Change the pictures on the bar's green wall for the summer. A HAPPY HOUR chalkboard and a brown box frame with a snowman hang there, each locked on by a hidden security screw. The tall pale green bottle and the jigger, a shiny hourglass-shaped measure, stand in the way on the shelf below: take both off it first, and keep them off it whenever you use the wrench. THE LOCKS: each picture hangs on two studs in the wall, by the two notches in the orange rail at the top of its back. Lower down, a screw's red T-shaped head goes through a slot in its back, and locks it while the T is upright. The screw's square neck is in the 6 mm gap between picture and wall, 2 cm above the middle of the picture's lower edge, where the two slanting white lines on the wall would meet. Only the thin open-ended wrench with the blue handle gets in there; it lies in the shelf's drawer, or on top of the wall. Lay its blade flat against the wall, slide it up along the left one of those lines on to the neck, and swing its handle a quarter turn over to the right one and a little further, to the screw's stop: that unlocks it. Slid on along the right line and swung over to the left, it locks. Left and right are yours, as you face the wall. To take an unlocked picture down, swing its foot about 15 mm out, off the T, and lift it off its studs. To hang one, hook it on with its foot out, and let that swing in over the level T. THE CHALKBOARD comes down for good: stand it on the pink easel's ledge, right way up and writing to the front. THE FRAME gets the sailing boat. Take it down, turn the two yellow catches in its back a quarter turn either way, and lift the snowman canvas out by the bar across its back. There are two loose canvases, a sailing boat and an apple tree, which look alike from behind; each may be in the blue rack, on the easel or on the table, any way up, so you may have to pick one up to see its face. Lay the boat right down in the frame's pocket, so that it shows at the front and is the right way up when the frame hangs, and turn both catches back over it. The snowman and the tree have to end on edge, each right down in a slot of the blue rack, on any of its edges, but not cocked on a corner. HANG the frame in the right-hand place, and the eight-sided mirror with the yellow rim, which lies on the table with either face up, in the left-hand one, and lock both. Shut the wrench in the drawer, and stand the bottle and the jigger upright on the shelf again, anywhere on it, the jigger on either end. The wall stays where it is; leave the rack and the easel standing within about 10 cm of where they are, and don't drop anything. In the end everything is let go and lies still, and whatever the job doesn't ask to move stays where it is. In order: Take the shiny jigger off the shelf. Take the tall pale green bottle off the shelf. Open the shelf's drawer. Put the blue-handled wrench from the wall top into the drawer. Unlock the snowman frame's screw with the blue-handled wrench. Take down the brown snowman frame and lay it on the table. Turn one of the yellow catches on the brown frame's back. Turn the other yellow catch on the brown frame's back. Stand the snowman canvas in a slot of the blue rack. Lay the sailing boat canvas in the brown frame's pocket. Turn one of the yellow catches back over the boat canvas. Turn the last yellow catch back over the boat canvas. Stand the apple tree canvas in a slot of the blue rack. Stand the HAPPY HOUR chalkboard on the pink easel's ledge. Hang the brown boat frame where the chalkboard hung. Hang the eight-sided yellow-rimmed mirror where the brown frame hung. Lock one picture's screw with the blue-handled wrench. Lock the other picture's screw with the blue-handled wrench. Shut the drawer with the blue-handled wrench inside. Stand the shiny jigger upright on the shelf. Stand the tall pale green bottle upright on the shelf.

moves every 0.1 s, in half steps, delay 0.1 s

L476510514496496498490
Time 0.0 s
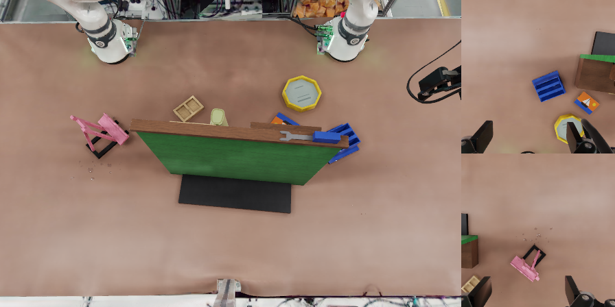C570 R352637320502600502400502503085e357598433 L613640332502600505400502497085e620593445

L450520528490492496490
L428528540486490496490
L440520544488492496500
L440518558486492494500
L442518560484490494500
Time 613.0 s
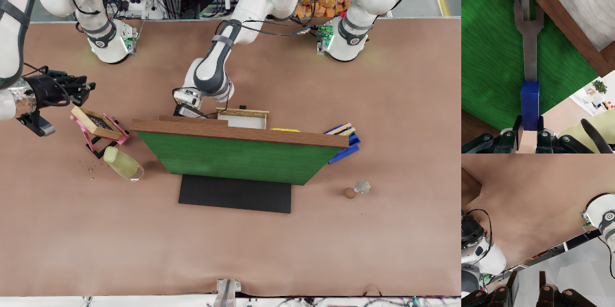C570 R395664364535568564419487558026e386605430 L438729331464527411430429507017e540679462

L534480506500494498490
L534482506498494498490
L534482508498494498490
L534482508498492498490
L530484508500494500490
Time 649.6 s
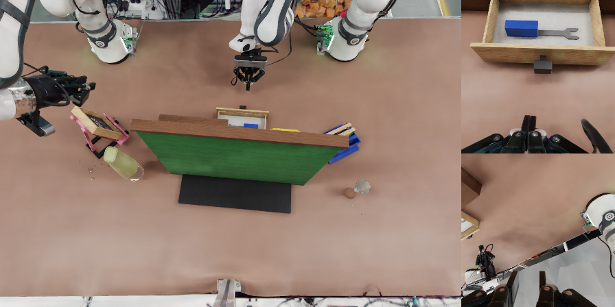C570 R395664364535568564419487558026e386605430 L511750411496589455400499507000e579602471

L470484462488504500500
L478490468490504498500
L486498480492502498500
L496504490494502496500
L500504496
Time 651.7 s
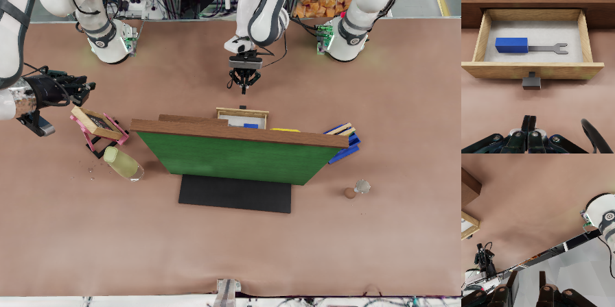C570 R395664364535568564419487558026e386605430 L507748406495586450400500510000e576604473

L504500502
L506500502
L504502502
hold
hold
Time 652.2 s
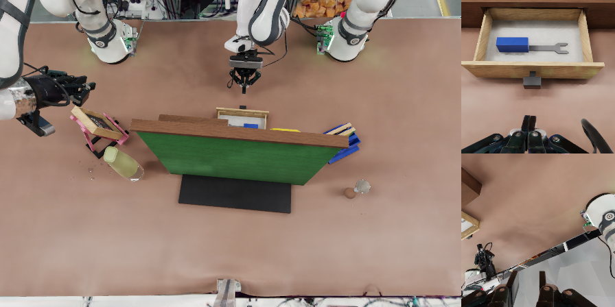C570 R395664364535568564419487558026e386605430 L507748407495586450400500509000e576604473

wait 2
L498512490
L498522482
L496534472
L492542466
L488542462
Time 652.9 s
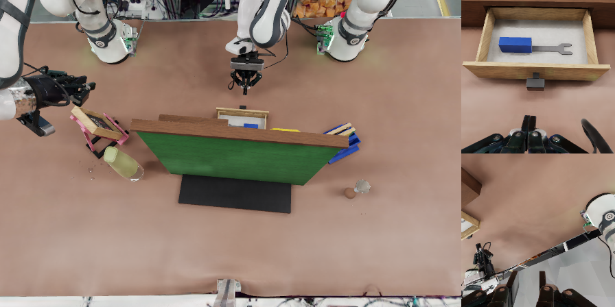C570 R395664364535568564419487558026e386605430 L508749405496587451400500508000e576604472

L484538462
L480532462
L476524462
L476522462
L476520462
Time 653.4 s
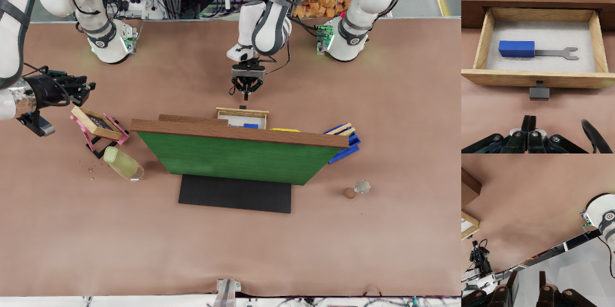C570 R395664364535568564419487558026e386605430 L509751400496587452400500508000e573606469

L476520460
L478522458
L476522446
L476524436
L474524426
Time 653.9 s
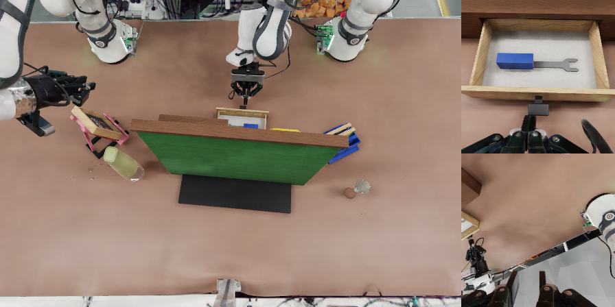C570 R395664364535568564419487558026e386605430 L508751394496587451400500508000e572607467

L474526422
L474526420
L476530418
L476532424
L478534430
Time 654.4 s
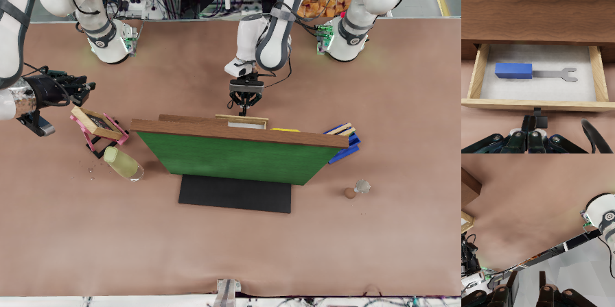C570 R395664364535568564419487558026e386605430 L507749381495587451400499508000e570609460

L478534440
L480536458
L480536464
L480536470
L480536472
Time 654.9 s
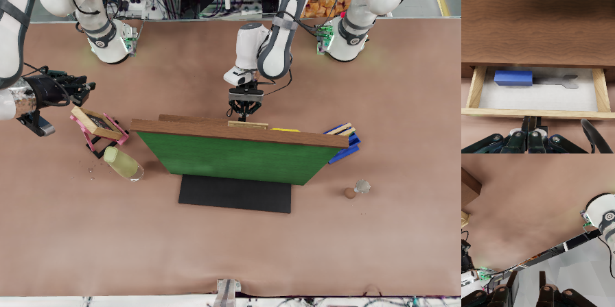C570 R395664364535568564419487558026e386605430 L506749374495587451400499508000e569610456

L480536472
L480536470
L480536468
L480536472
L482536476
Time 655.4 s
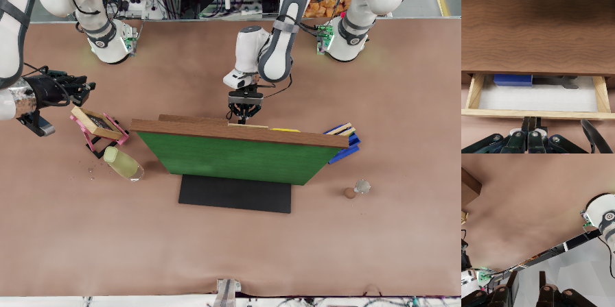C570 R395664364535568564419487558026e386605430 L506749371495587451400499508000e569611454

L482536482
L482536486
L482536488
L482536488
L486536490
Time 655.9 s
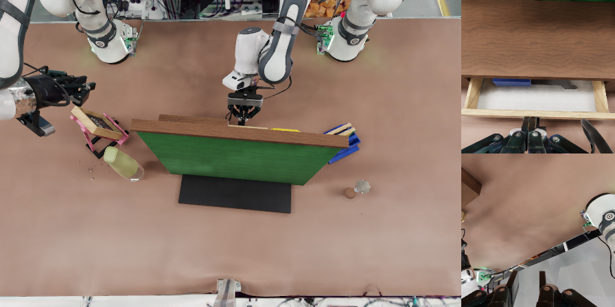C570 R395664364535568564419487558026e386605430 L504749370495587451400499509000e568612454

L494536494
L504536500
L500500500500500500500
L500500500
L502498502
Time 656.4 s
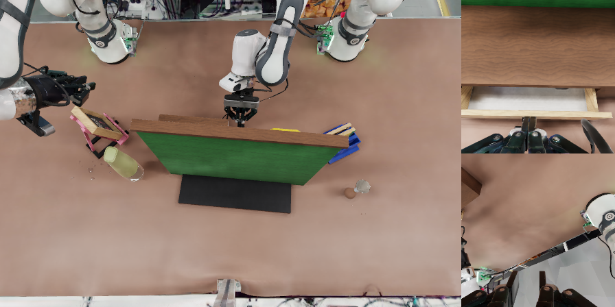C570 R395664364535568564419487558026e386605430 L501749368493586450400498509000e566614453

L506498502
L510502498
L514504494
L516506490
L516508486
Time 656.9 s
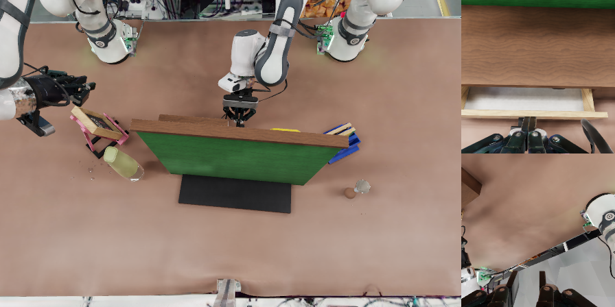C570 R395664364535568564419487558026e386605430 L500749367493586450400497510000e566614453

L518510484
L518512484500500494500
L520514484502500494500
L522518486502498494500
L524520488502498494500
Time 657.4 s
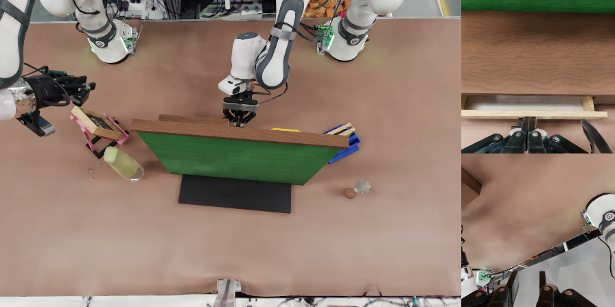C570 R395664364535568564419487558026e386605430 L500749364492586450401497510000e566615451

L526522488502498494500
L526524490502498492500
L528526490502498492500
L530530490502498492500
L532532490502498492500
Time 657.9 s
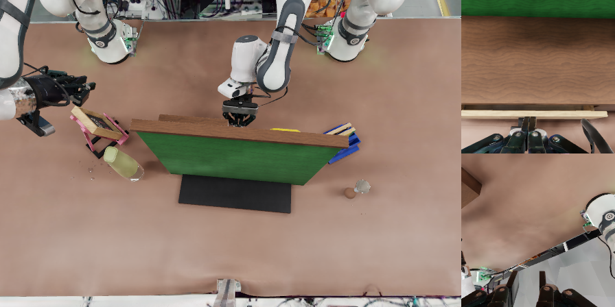C570 R395664364535568564419487558026e386605430 L500749361492586450401497511000e566615449

L500500500500500500500
L500500500
hold
L504500502
L508500502
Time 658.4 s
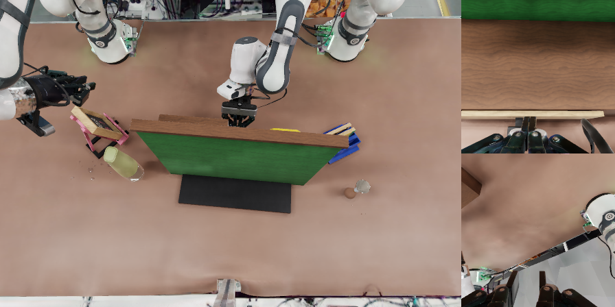C570 R395664364535568564419487558026e386605430 L498749360491586449401496511000e565616449

L510500504
L510500504
L510500504
L512500518
L514498532
L522492552
L528486570502498496500
L543474588502496494500
L559460598502494492500
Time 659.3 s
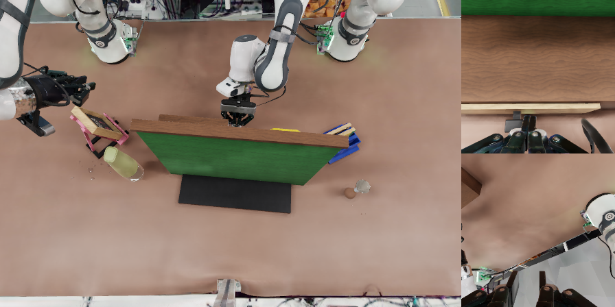C570 R395664364535568564419487558026e386605430 L498750364491586449401497512000e565615451

L584434571500488492500
L604414543500484494500
L626398505498480496500
L640394479498478498500
L646394465498476500500
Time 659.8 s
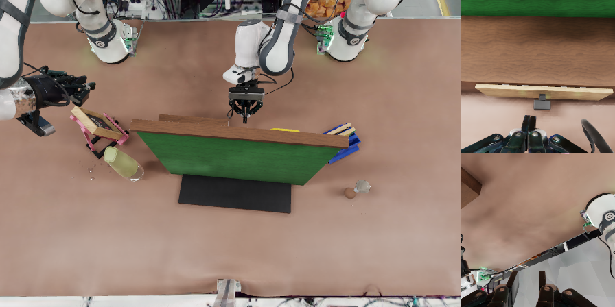C570 R395664364535568564419487558026e386605430 L509741369499585447400502505000e573607457

L646400463498474500500
L628414473500478502540
L608430483500480502540
L594442489500484502540
L570458502500488502540
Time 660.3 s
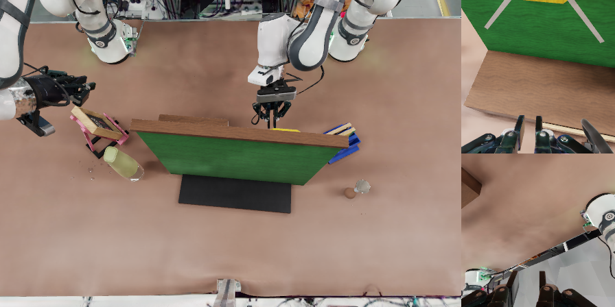C570 R395664364535568564419487558026e386605430 L533723355508583445401503490027e592597455

L568464500500488502540
L570464494500486502536
L580462486498484502523
L566468492500488502511
L568470490500488504500
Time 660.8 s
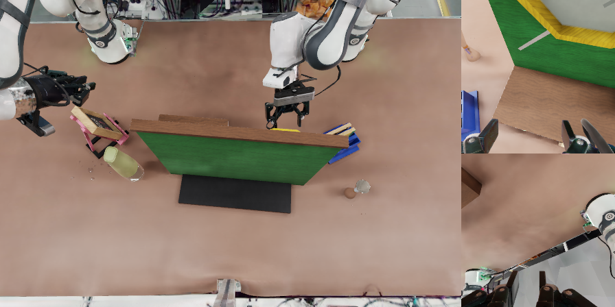C570 R395664364535568564419487558026e386605430 L544718349513582444402504482075e601594453

L574474486498488504500
L584474477498486504500
L570480486498488504500
L572482482498488504500
L574486480498486504500
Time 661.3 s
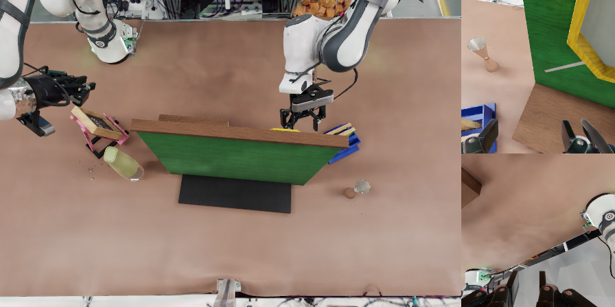C570 R395664364535568564419487558026e386605430 L557713341518581444404504474075e609593451

L584488471498484504500
L568490480498488504500
L568490476496488504500
L568490472496488504500
L568490468494488504500
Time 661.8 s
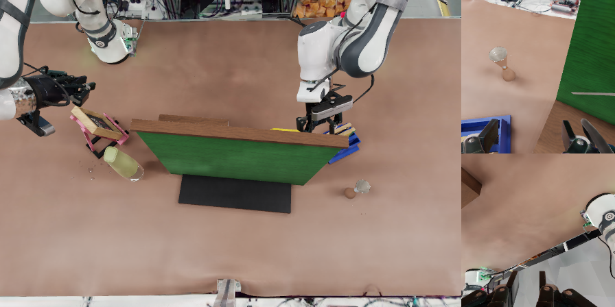C570 R395664364535568564419487558026e386605430 L569712336524580445406504466075e611593449

L574492460494486504500
L578494454492486502500
L572496456492486500500
L576500450492486498500
L572504448492488496500
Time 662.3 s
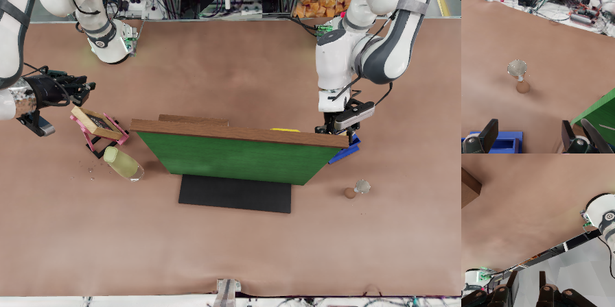C570 R395664364535568564419487558026e386605430 L584711328527580446410501456075e611593448

L568508450492488496500
L558516454494490496500
L546520460496492494500
L534522466496496494500
L524522472498496494500
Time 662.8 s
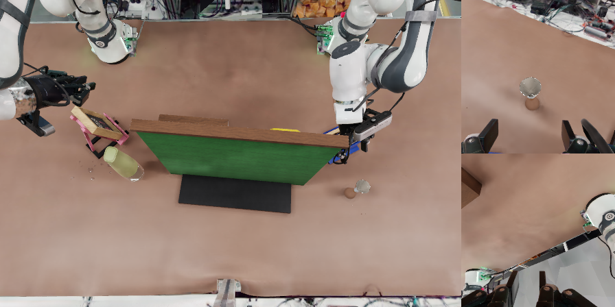C570 R395664364535568564419487558026e386605430 L594713320530578445413500451075e604595446

L518520478
L514516482
L514512484
L514512484
L512512486
